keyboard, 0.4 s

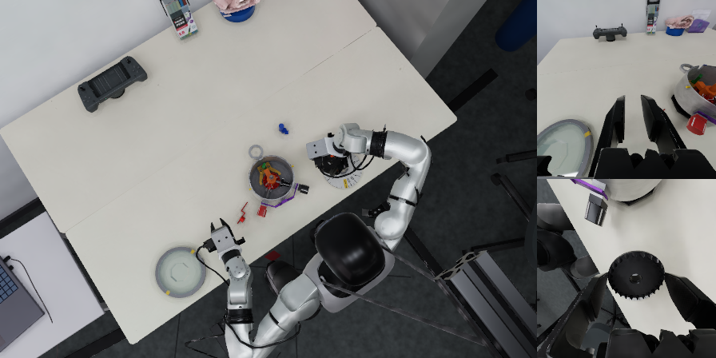R 167 1348 321, -19 96 -20, -15 17 97, 72. L -148 1304 136, -38 42 82, 91 0 42, 20. Camera 1440, -1 98 20, 100 1 0

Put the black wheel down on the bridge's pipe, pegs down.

R> a48 r22 s11 k7 j8 x10 L> x1
